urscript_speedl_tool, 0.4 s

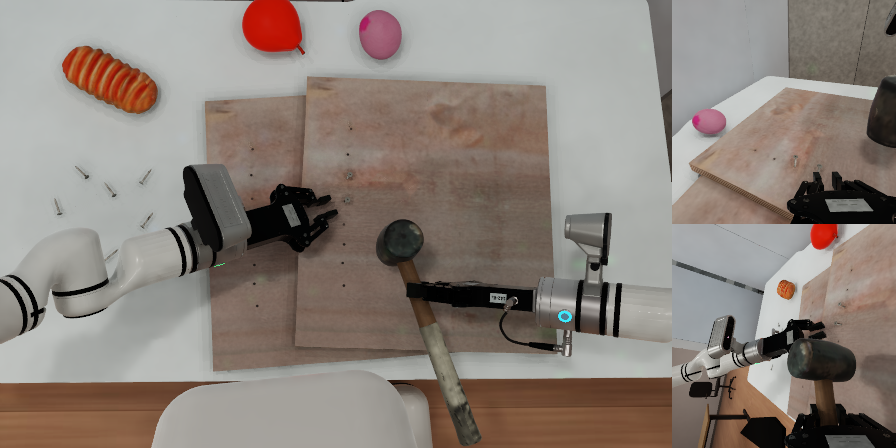R 127 760 90, -89 44 13, 46 87 18, 24. L 12 820 206, 80 47 36, 41 -1 -91, 17. Camera 881, 3 98 22, 100 -3 0

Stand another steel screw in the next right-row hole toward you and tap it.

speedl(in_tool([0.000, 0.000, 0.000, 0.00, 0.00, 0.00]), a=5) # right
rq_move(255) # right
speedl(in_tool([-0.007, -0.002, -0.050, -0.14, -0.17, 0.96]), a=5) # left
rq_move(184) # left
